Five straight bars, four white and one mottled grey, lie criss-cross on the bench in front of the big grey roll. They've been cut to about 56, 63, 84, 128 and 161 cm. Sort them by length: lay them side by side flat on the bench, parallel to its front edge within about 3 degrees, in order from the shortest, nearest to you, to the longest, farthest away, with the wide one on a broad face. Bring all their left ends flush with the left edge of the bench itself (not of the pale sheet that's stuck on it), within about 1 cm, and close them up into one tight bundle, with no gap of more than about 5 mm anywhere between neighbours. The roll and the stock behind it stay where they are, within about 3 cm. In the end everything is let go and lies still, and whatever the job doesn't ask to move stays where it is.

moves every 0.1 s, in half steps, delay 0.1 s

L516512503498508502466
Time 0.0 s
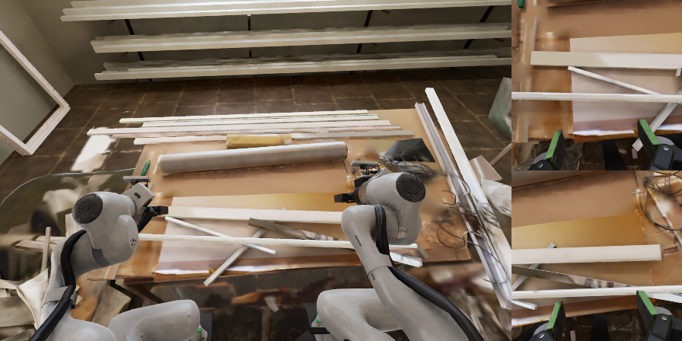C550 R585687372497588548600501505087e579647222 L401689359497588547600499509086e430645213

L530526503496518504466
L564554509490534506469
L583572514488548507478
L597582516486554507487
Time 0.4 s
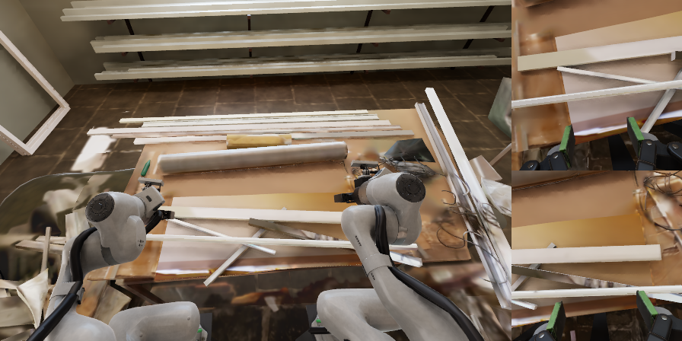C550 R585687372497588548600501505087e579647222 L415701361504592539598504480056e423642216

L595580516488552509500
L591578514486552509500
L593580514486552509500
L593580516486554507500
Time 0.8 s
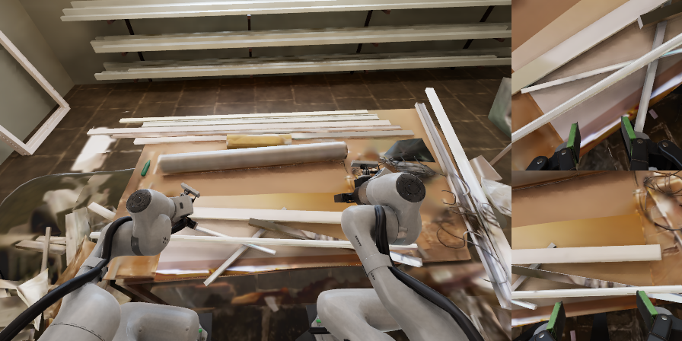C550 R585687372497588548600501505087e579647222 L435719363510596526582506443054e414632231

L593578516486554507500
L593578516486552507500
L593578518486552509500
L593578516486552509500
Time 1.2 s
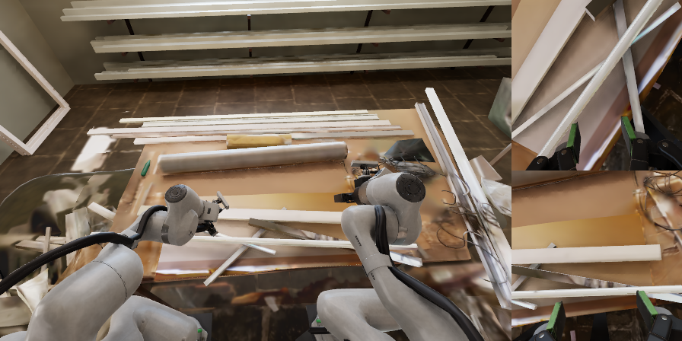C550 R585687372497588548600501505087e579647222 L453734365511599512556504417054e414623252

L593578516486552509500
L593578518486552507500
L595580518486552509500
L587572518486548507500
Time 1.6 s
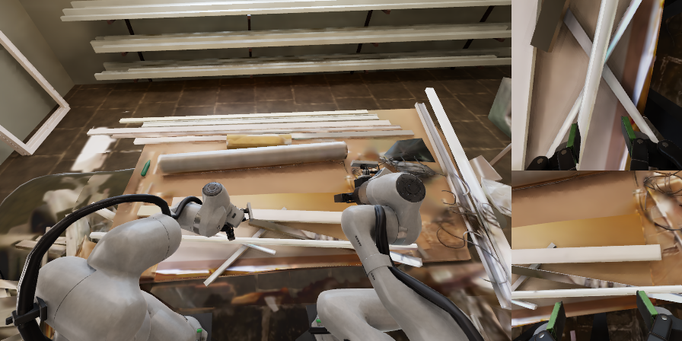C550 R585687372497588548600501505087e579647222 L475753368505600497515496401054e426620281

L581564516488544507500
L550542510492530506500
L532526505494518504500
L510506502498508502500
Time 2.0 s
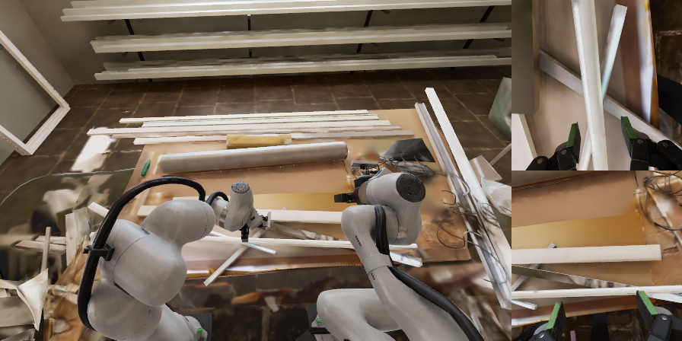C550 R585687372497588548600501505087e579647222 L485761369500600491496491401054e436622294

hold
hold
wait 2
L498518500
L498534500
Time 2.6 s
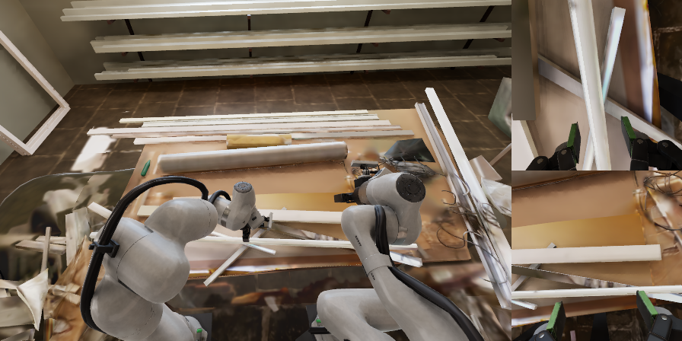C550 R585687372497588548600501505087e579647222 L485763369499600490495490401054e438624297

L498558502
L500568502
L500554502
L502536502
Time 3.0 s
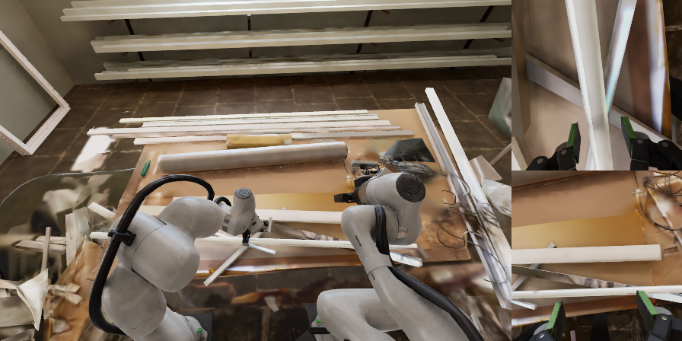C550 R585687372497588548600501505087e579647222 L484774369499600491495490401054e441626301

L502512502500500498460
L502506500500500498460
L500504502500500498460
L502502500500500498460
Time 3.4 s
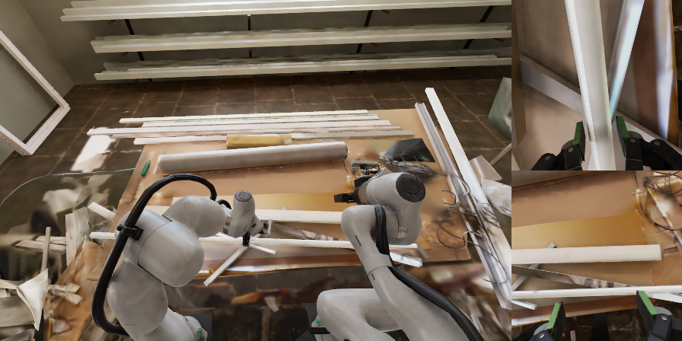C550 R585687372497588548600501505087e579647222 L484776369500600491495491401033e443627303

L502502502500500500467
L502502500500500500471
L502486500502500500471
L502472500506500500471
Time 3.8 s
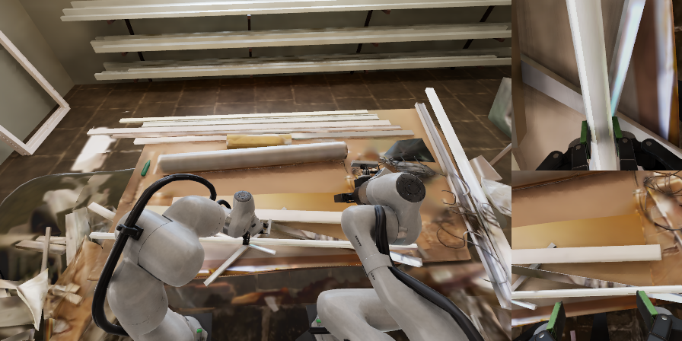C550 R585687372497588548600501505087e579647222 L485775369500600491495491400029e441626301

L500456506512500501490
L495450512516500501490
L472468545512498501490
L455486576506498500490
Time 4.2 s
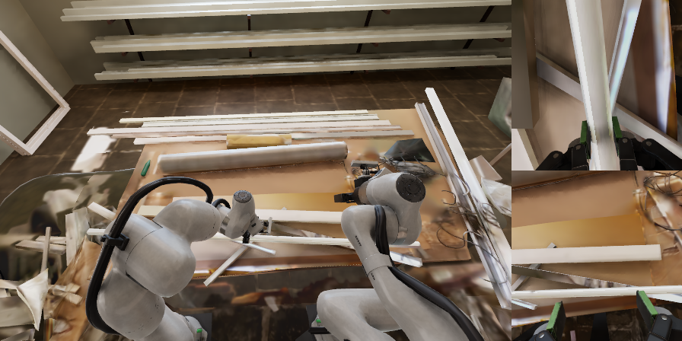C550 R585687372497588548600501505087e579647222 L482768374500600500496500400029e439625301

L437496603
L441498605500498500490
L445494602
L443494604500496498490
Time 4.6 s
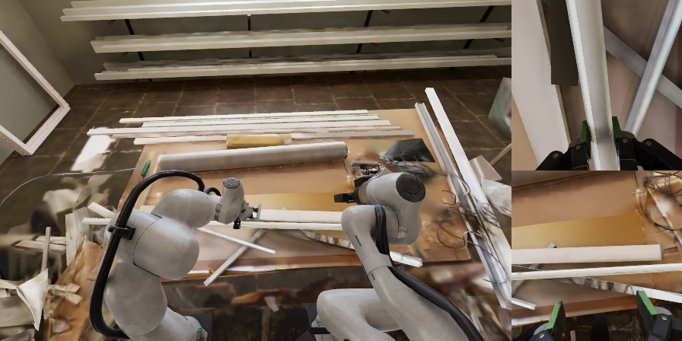C550 R585687372497588548600501505087e579647222 L469768395500600500498500400029e438629309

L441494605
L441494603500496500490
L443494604
L443494604
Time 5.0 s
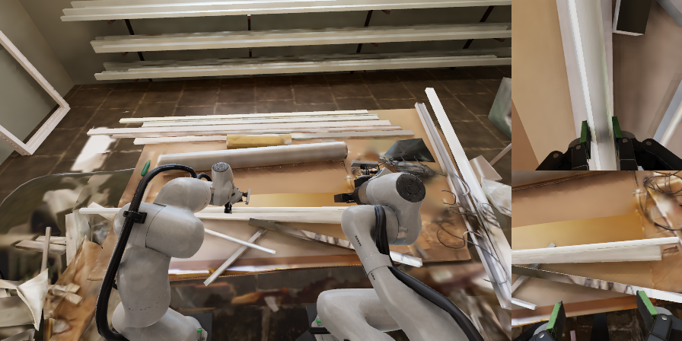C550 R585687372497588548600501505087e579647222 L456768416499600500500500400029e437636320

L441496605500498498490
L441498603
L446516598498496500490
L450532592
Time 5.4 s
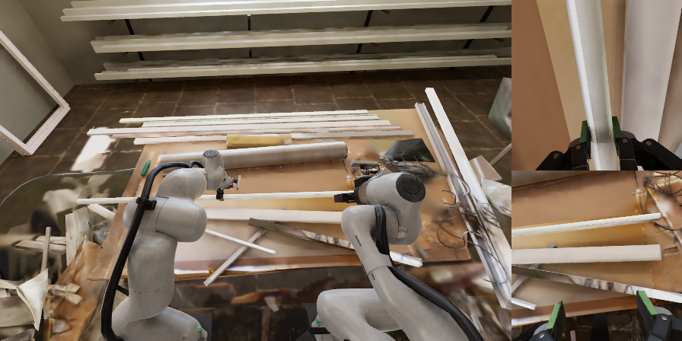C550 R585687372497588548600501505087e579647222 L443771436500600500502500400029e435647332

L463542576
L469536563
L482518539500498498490
L489508528
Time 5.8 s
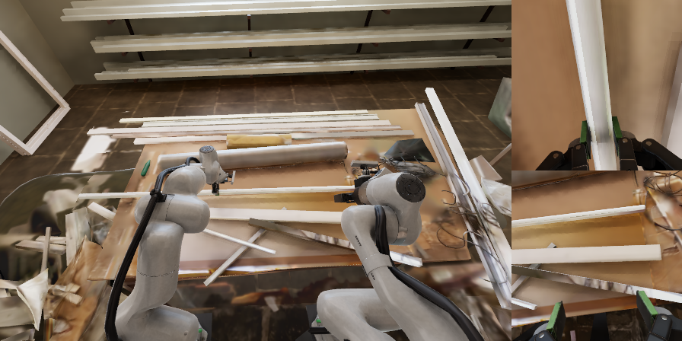C550 R585687372497588548600501505087e579647222 L437779447500600499503499400029e433656341

L497498512
L500494506
L500490502
L498490502
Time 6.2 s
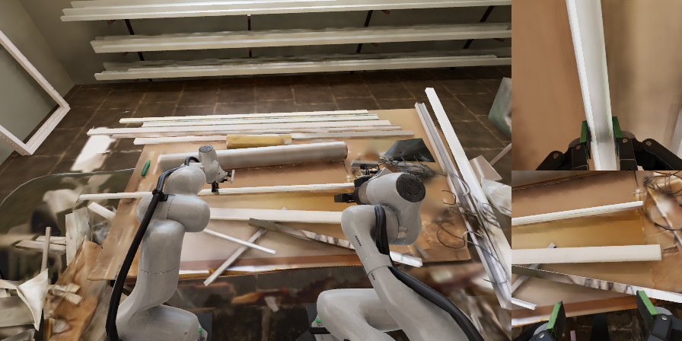C550 R585687372497588548600501505087e579647222 L437780448500600499504499400029e433659342

L498490502
L498494502
hold
hold
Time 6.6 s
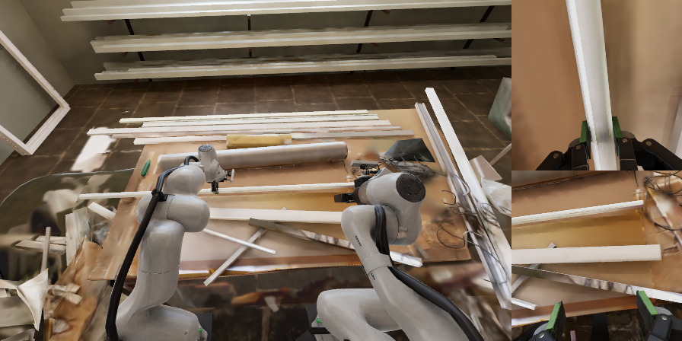C550 R585687372497588548600501505087e579647222 L437779448500600499503499400029e433659343

hold
L498516500
L498532498500500502490
L498540500
L500534502
L500514502
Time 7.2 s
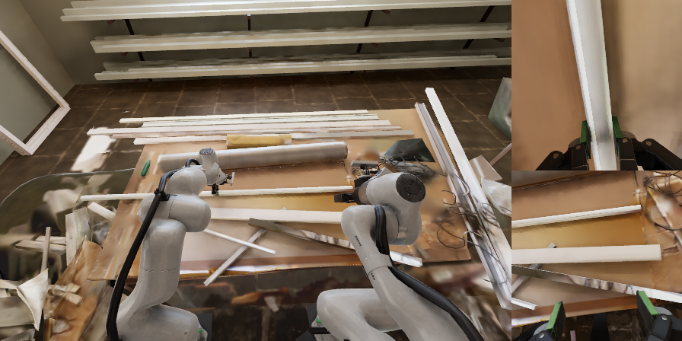C550 R585687372497588548600501505087e579647222 L437786448499600499503499400029e433662344

hold
L502496502502498500514
L502496500502498500509
L502496498500500500509
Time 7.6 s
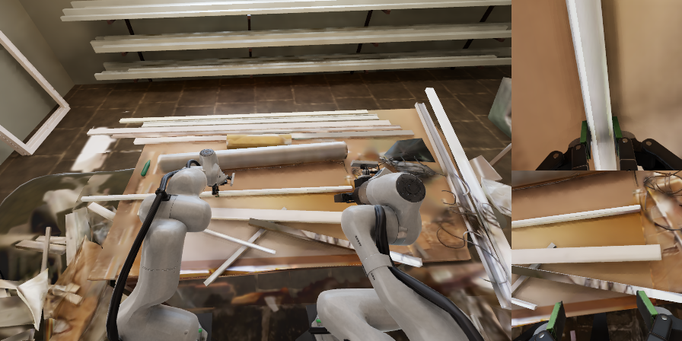C550 R585687372497588548600501505087e579647222 L437785448499600500504500400036e433662344

L500500496
L500490496
L500474498
L500440496
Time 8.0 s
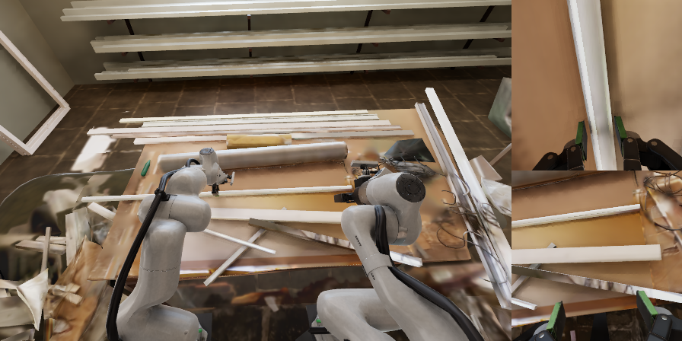C550 R585687372497588548600501505087e579647222 L437780449500600500503500400038e433658342

L498418494
L515424481500500500540
L530444465498502500540
L567486439498504500540
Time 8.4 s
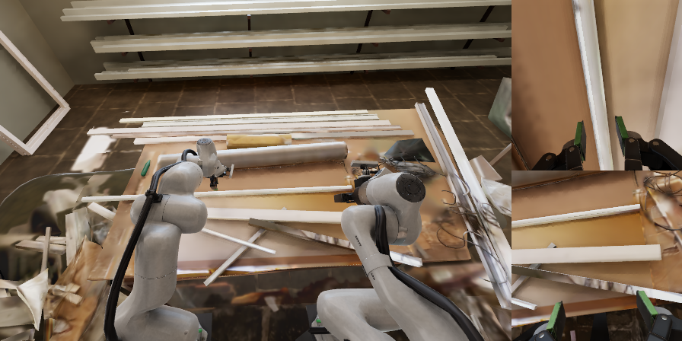C550 R585687372497588548600501505087e579647222 L442765444500600499502499400053e434650335

L586508422498504500538
L596518412500504498530
L592516414500506498521
L588510416500506498513
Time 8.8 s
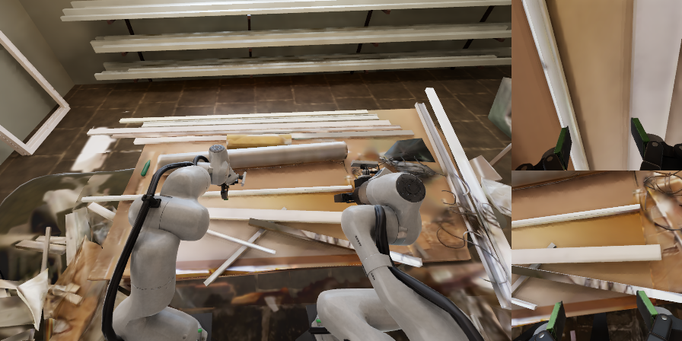C550 R585687372497588548600501505087e579647222 L461767427501600498497498400085e438642327

L592512416500506498500
L584512422
L573512429500504498500
L548508452
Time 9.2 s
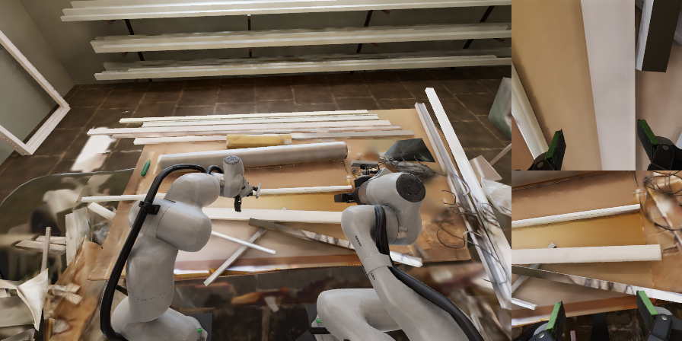C550 R585687372497588548600501505087e579647222 L477768413503600498493498400087e441638322

L529508469
L509506488
L502506494
L500504498
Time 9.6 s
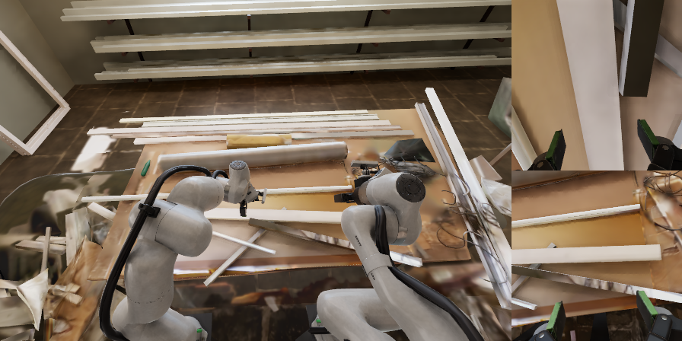C550 R585687372497588548600501505087e579647222 L481769410503600498493498400087e443637320

L500504498
hold
hold
hold
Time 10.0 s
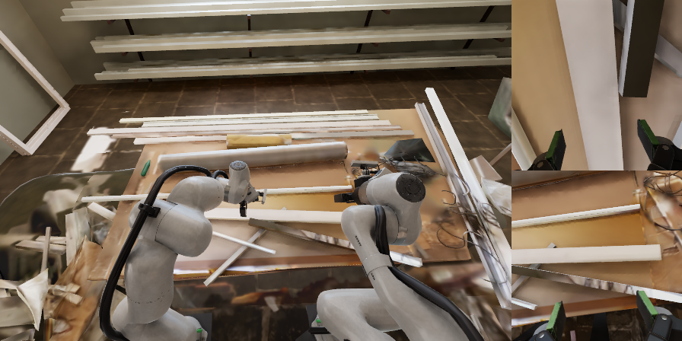C550 R585687372497588548600501505087e579647222 L481769410503600498493498400087e443638321

hold
L500518500
L500534498
L502556498
L504566500
L502552500
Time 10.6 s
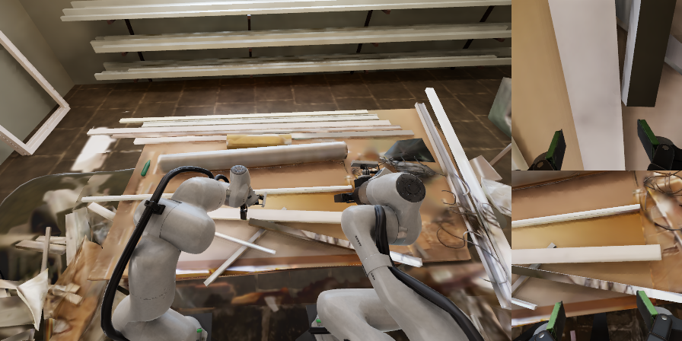C550 R585687372497588548600501505087e579647222 L481779409503600498493498400087e444640323

L502534502
L502508502500500500460
L502502502500502500460
L500502502500502500460
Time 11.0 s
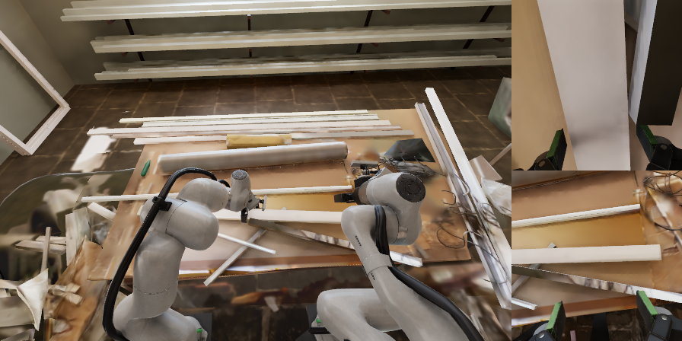C550 R585687372497588548600501505087e579647222 L481784409503600498493499400076e445643326

L500502500500500500460
L500500500500500500460
L500502498498500500460
L500480500500500500460
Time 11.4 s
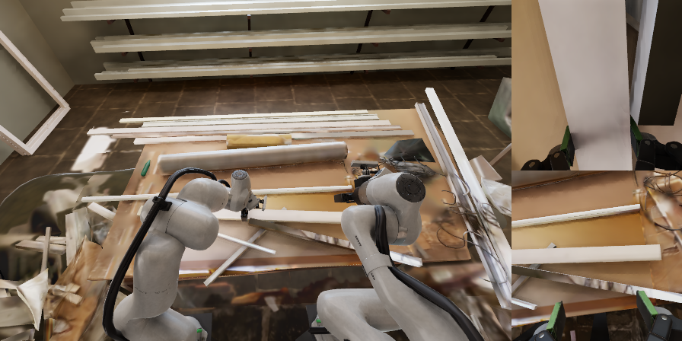C550 R585687372497588548600501505087e579647222 L481784409503600498493499400065e445642325

L500460500500500502460
L500430502
L498416502504500504490
L465442520504496504490
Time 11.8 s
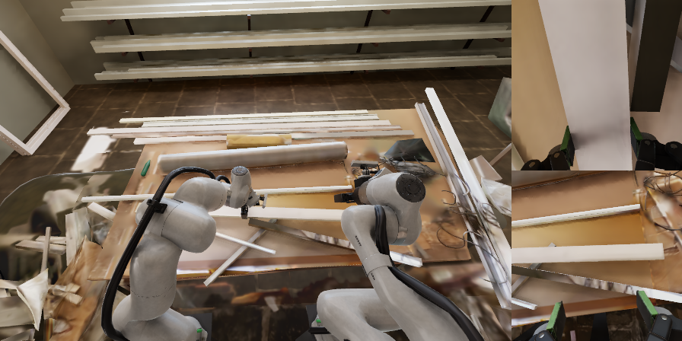C550 R585687372497588548600501505087e579647222 L482773410502600499493499400065e443640323

L432474535502494504490
L406512552500492502490
L407524556500494500490
L415532554500494498490
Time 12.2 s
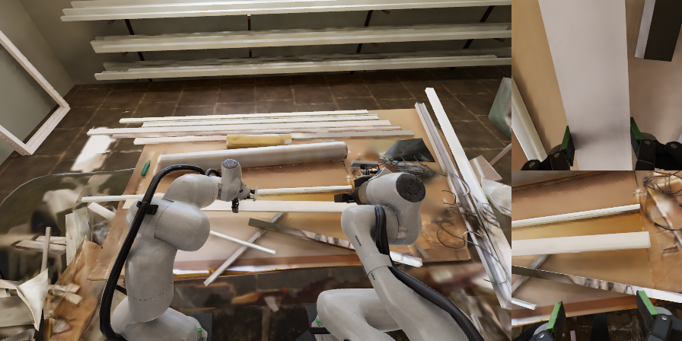C550 R585687372497588548600501505087e579647222 L464773418499600500498500400065e439640325

L419530554500494498490
L428524547
L442518539502496500490
L469508525
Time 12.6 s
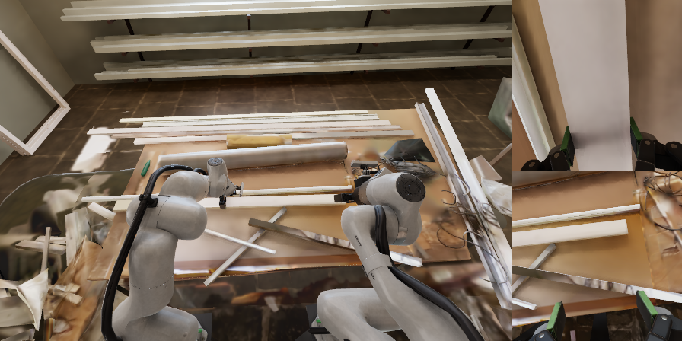C550 R585687372497588548600501505087e579647222 L448780427500600500502500400065e435645331

L481502517
L494496508
L498494504
L502494504
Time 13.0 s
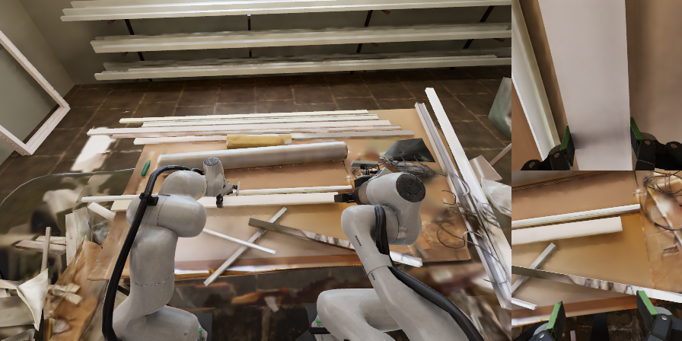C550 R585687372497588548600501505087e579647222 L446781429500600500503500400065e434647333

L502494504
L502494504
L502494502
L500494500
hold
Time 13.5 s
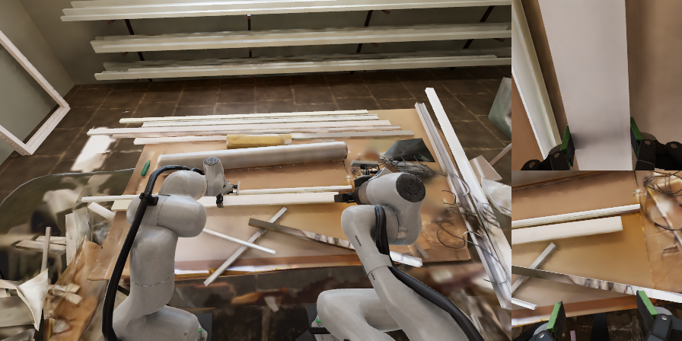C550 R585687372497588548600501505087e579647222 L446781429500600500503500400065e434647333

hold
hold
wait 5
L500518500
L500534500500498500490
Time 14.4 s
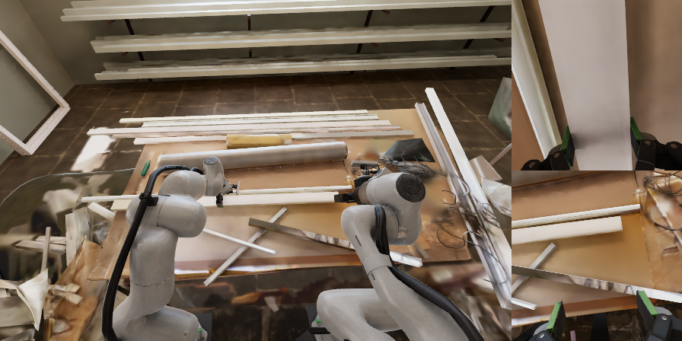C550 R585687372497588548600501505087e579647222 L446782429500600500503500400065e434648334

L500544500
L500538502
L500516504
L502504504
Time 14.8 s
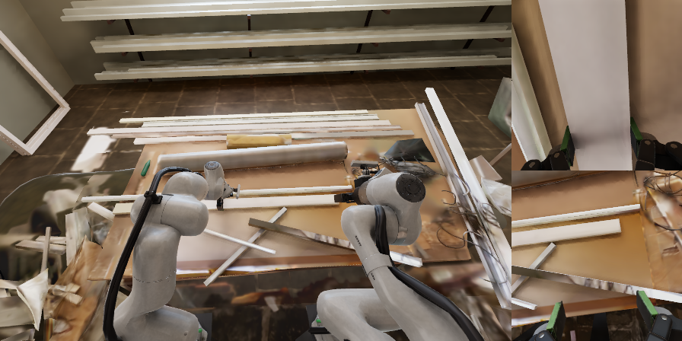C550 R585687372497588548600501505087e579647222 L445788428500600500503500400065e434650336

L502498502500500500514
L502498500498500500508
L500498500498500500508
L500498500
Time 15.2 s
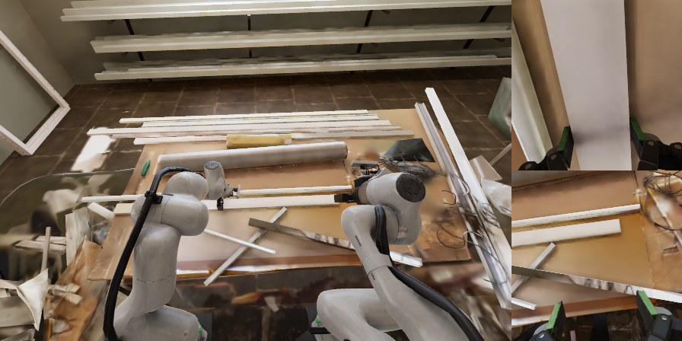C550 R585687372497588548600501505087e579647222 L446787429500600500503500400073e434650336

L500488498
L500472498
L498436496
L498414494
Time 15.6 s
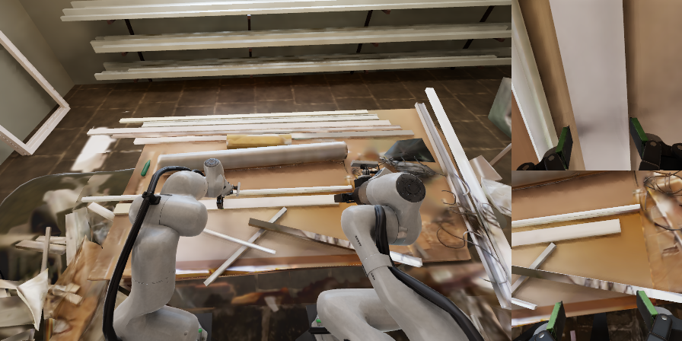C550 R585687372497588548600501505087e579647222 L446777429500600500503500400073e433645331

L497424468500506500467
L497448440500512500467
L494488400500520498470
L493500380500526496479
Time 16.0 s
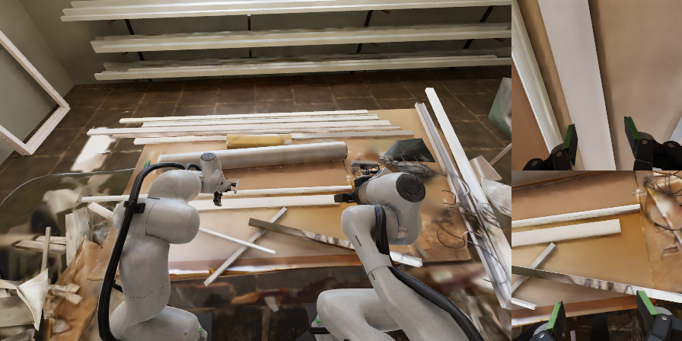C550 R585687372497588548600501505087e579647222 L446767419501600500494500400052e431635321

L494506366500528496488
L496504370500528496500
L497502382500524496500
L497504392500522496500
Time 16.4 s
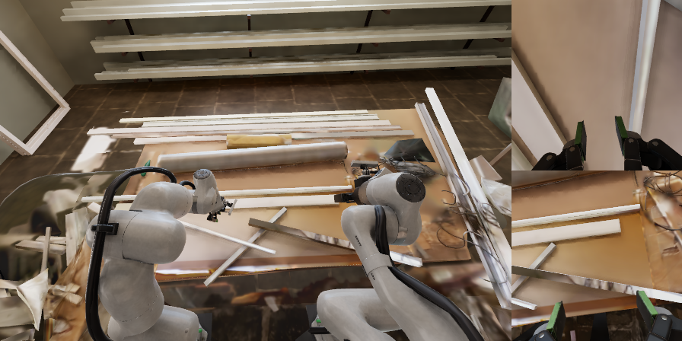C550 R585687372497588548600501505087e579647222 L445767389503600499472500404040e428626305

L495504426500516496500
L498502454500510498500
L501502486
L500504494
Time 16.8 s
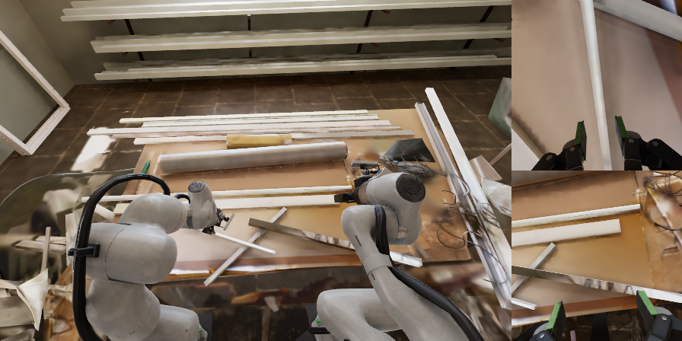C550 R585687372497588548600501505087e579647222 L444767381505600498466500406040e427623298

hold
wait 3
L500520500
L500536500
L500560500
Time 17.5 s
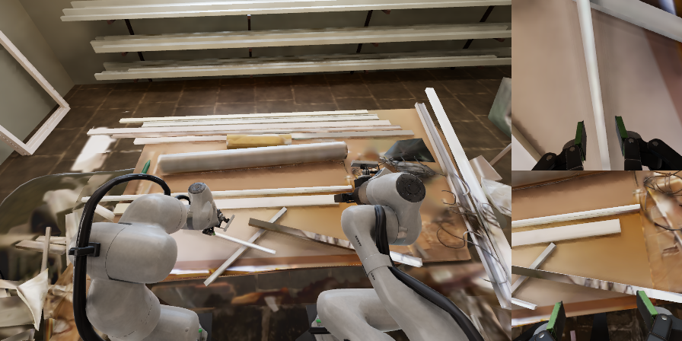C550 R585687372497588548600501505087e579647222 L444771380504600498466500406040e427624301

L500568502
L502554502
L502536504
L502512502500500498460
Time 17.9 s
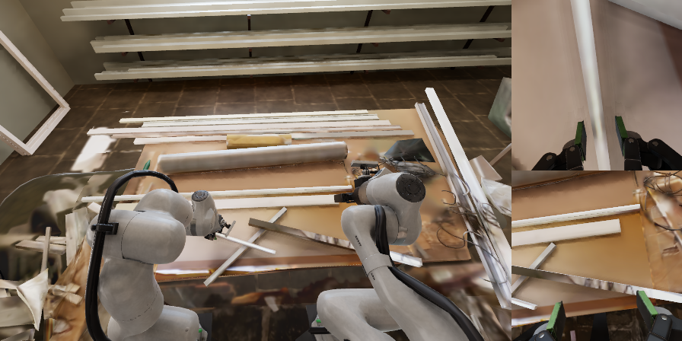C550 R585687372497588548600501505087e579647222 L444782380504600498466500406040e428627309

L500506500500500498460
L500502500500500500463
L500500500500500500472
L500500500500500500481
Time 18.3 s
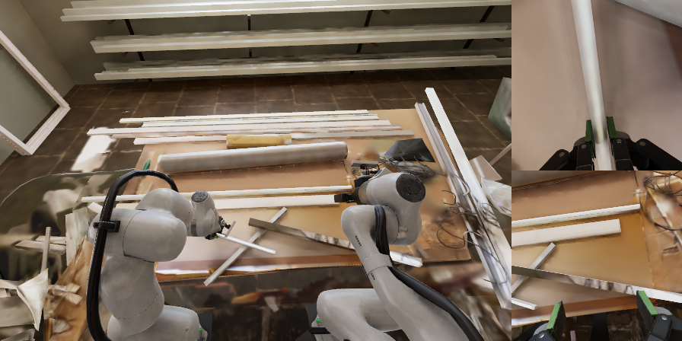C550 R585687372497588548600501505087e579647222 L444783381505600498466500406016e428628310

L500500500500500500484
L500480500502500504484
L498458500502500508484
L456456496502492508490
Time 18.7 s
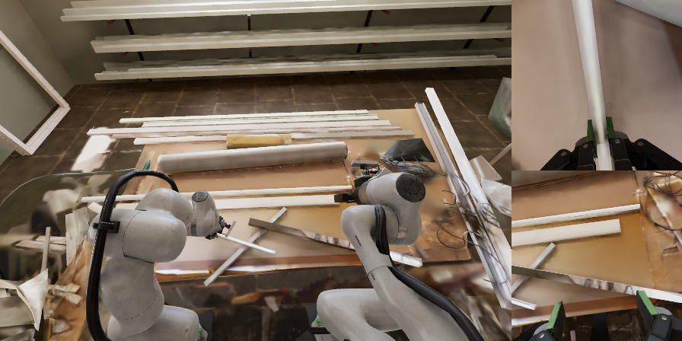C550 R585687372497588548600501505087e579647222 L444780381502600499466500406016e428627308

L414474490502486506490
L376500486502484502490
L380504489502484500490
L386498491500484500490
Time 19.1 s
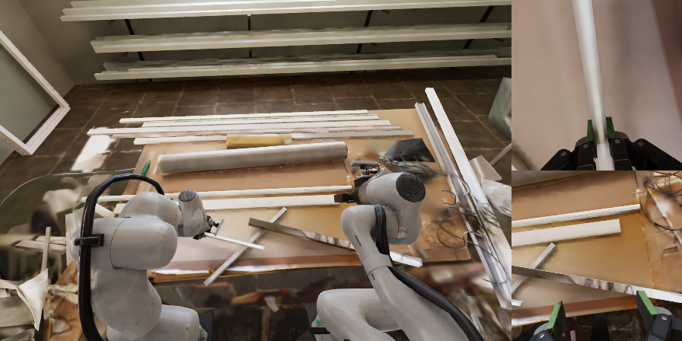C550 R585687372497588548600501505087e579647222 L420777378500600500480500402016e423625303

L384498489500484500490
L384500489500484500490
L382500489500484500490
L384502491500484500490
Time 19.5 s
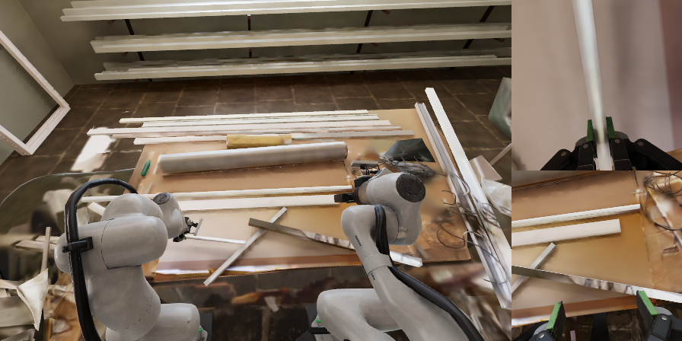C550 R585687372497588548600501505087e579647222 L395777375500600500492500400016e416625303

L386502493500484500490
L402502494500486500490
L418502496500490500490
L452500498500494498490
